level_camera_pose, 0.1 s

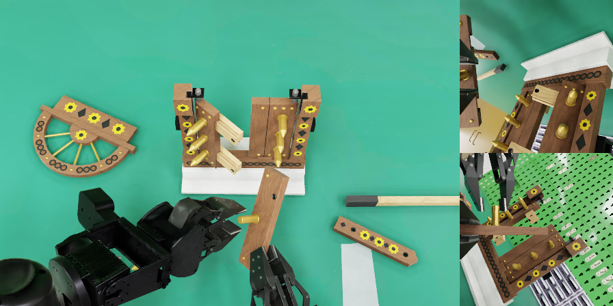R 48 728 256, -30 -12 95, 77 55 31, 12. L 1 693 301, 70 50 51, 16 -81 57, 27. Camera 832, 0 86 50, 100 0 0
R512682314470488595577555531012 L500673325570550551516419557027

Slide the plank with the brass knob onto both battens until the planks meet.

R512682314470488595577555531000 L500671325573552544519423561027
